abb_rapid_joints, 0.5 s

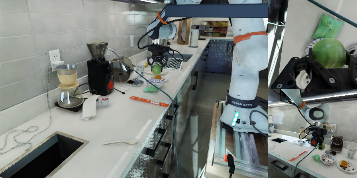R joints 9 16 -38 -122 16 133 35, 502 -260 142, 0 3 -100, 97 26 1, 65. Camera 113 935 491, 40 -84 -36, -90 -43 0
MoveAbsJ [9.0,16.0,-38.0,-121.8,15.9,133.1,35.4], vmax, fine, tool0;
g_MoveTo 64.7;

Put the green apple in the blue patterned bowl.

MoveAbsJ [-1.6,35.1,-30.8,-110.3,26.8,138.4,24.1], vmax, fine, tool0;
g_MoveTo 24.3;
